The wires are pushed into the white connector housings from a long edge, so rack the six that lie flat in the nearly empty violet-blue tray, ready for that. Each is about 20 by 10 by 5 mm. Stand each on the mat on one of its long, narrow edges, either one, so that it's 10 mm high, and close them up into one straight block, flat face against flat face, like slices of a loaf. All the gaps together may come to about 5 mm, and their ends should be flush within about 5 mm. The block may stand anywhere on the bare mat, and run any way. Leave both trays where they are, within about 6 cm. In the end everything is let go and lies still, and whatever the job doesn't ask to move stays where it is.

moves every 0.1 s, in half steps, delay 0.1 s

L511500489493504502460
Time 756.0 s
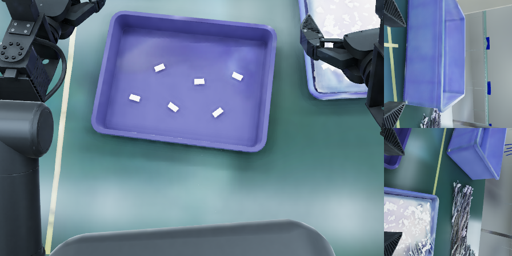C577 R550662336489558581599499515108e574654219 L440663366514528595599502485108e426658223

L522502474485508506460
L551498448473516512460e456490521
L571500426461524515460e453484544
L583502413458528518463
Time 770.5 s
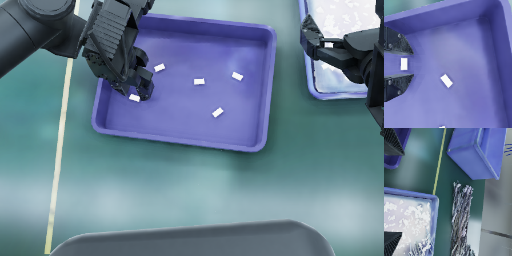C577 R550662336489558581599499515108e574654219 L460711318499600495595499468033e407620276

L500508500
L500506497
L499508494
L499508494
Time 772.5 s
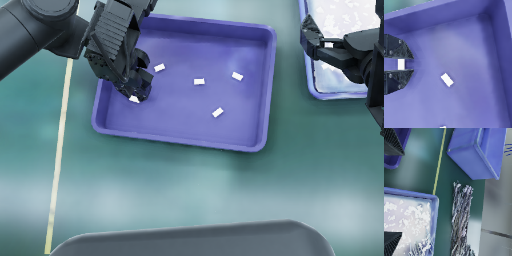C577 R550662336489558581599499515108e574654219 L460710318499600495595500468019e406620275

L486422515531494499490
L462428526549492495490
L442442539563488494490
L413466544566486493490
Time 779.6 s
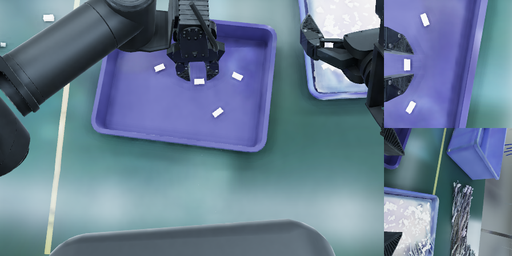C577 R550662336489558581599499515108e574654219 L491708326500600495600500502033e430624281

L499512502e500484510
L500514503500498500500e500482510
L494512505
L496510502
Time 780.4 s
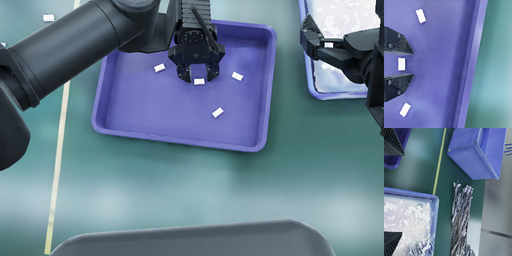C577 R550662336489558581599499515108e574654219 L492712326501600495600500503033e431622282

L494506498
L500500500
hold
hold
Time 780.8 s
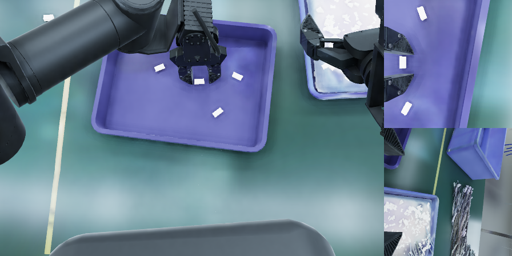C577 R550662336489558581599499515108e574654219 L492712326500600495600500503033e431620283

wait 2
L498500499500500500466
L500500500500500500466
L500502500500500497476
L500502500500500500482
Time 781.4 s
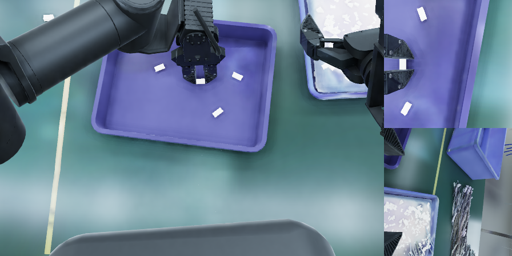C577 R550662336489558581599499515108e574654219 L492712326500600495600500503019e431620283

L498502499500500500482
L498502499500500500482
L497488500
L494476501503500500490
L478444508517500498490
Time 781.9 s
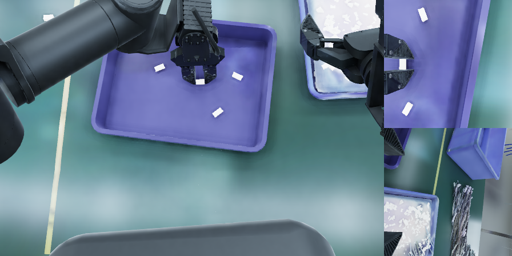C577 R550662336489558581599499515108e574654219 L492711325500600495600500503019e428620282

L463418515528502499490
L437422519540502498490
L423436524548504497490e373472462
L398466524550502498490e372476443
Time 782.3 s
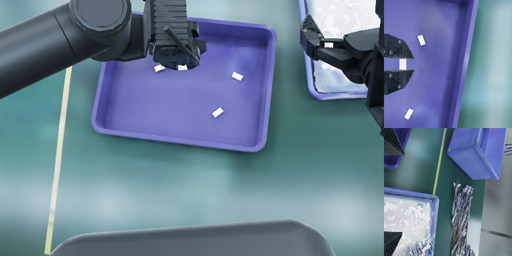C577 R550662336489558581599499515108e574654219 L481698330501598518600499502019e410617278

L388484524550504501490
L377496521548502500490
L376500520547502498490
L374504518547502501490
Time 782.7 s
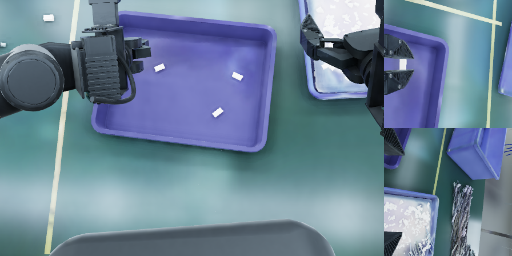C577 R550662336489558581599499515108e574654219 L458694337502584554600497499019e387614263

L374504518547500501490e435498401
L374516518546500500490e453506410
L370526523546498500490
L378546524546498503490
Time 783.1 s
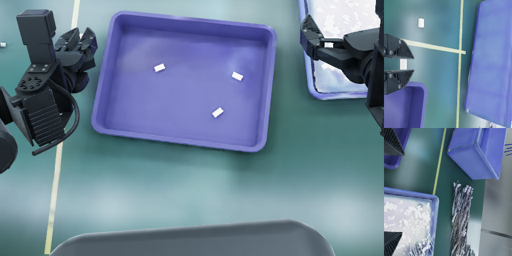C577 R550662336489558581599499515108e574654219 L434693344504558581600497497019e375614246

L389564522546498503490
L416570516538498504490
L435564512530498503490
L464544510519500502490
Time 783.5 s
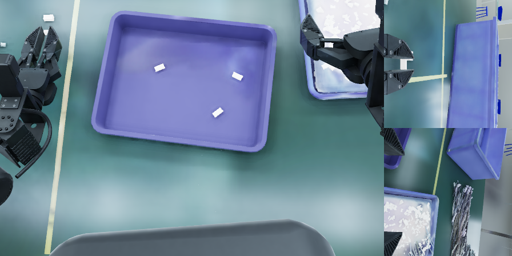C577 R550662336489558581599499515108e574654219 L414703350503530595600499497019e379625241

L478528506509498502490
L494506505
L496502502
hold
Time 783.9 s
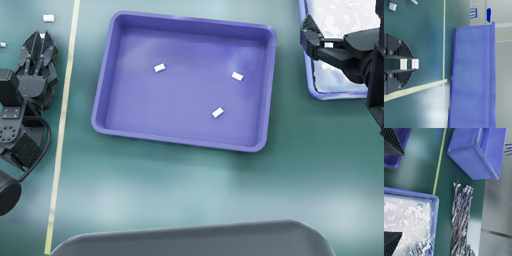C577 R550662336489558581599499515108e574654219 L411708351503524597600500497019e385633242

L499498502
L500496503
L500496503
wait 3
L499504517
L499508530
L502506527
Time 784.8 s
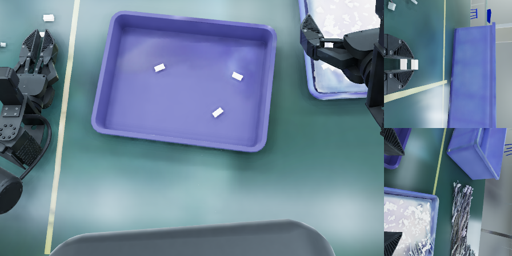C577 R550662336489558581599499515108e574654219 L411708353503524597600499497019e386634242

L500504523
L500506520
L500504520
L501504516
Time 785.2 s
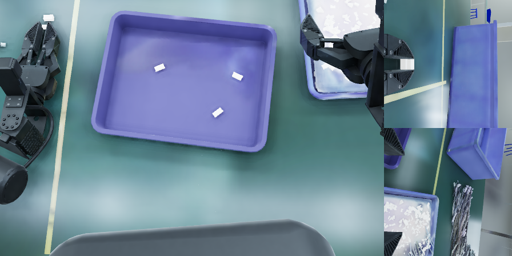C577 R550662336489558581599499515108e574654219 L411710357503524597600500497019e390635244

L499502514
L499502514
L500502513
L501502511
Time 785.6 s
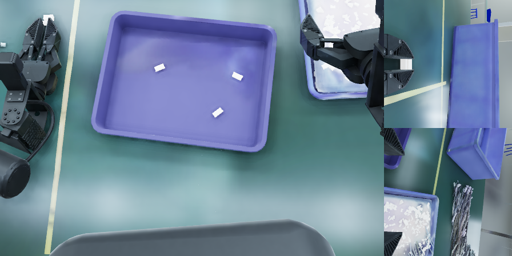C577 R550662336489558581599499515108e574654219 L411710359503524597600500497019e391636246

L499502507
L498502506
L500502503
hold
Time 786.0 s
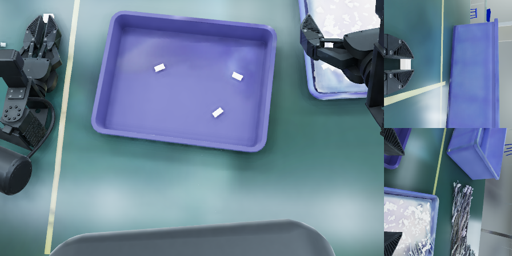C577 R550662336489558581599499515108e574654219 L411710361503523597600500497019e393637246

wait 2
L500502500500500500515
L500502500500500500515
L500502500500500500513
L500500500500500500506
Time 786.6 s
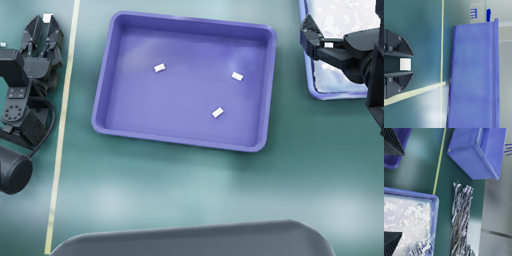C577 R550662336489558581599499515108e574654219 L411711361503523597600500497030e393637247

hold
hold
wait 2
L501488496497500500500
L505476491496500499500
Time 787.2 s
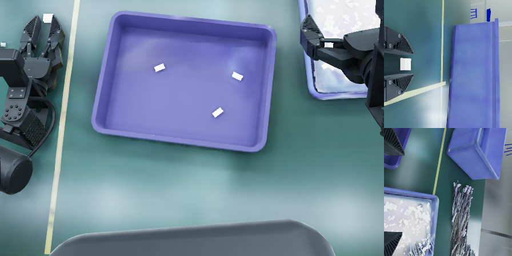C577 R550662336489558581599499515108e574654219 L411711361503524597600500497033e391636246

L520442480481500495500
L536420470468498493500
L565404465457498487500
L589412460450496483500
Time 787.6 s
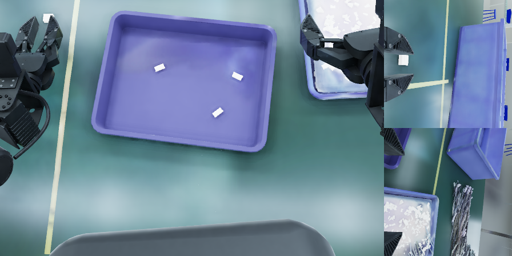C577 R550662336489558581599499515108e574654219 L414702355501542591600496501033e379622245

L607430464450496483500
L609448471450494486500
L609472474449492488500
L612480480450492489500e551522571
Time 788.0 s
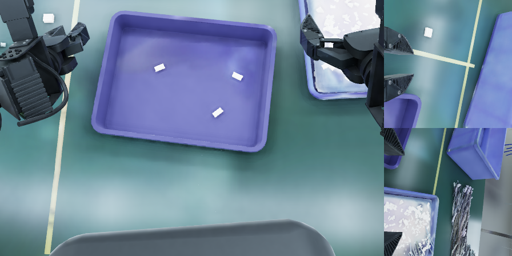C577 R550662336489558581599499515108e574654219 L434693345502575566599488511033e376612250

L607502480448488492500e571536575
L603518479448486492500
L597540477447486494500
L587554479447484497500
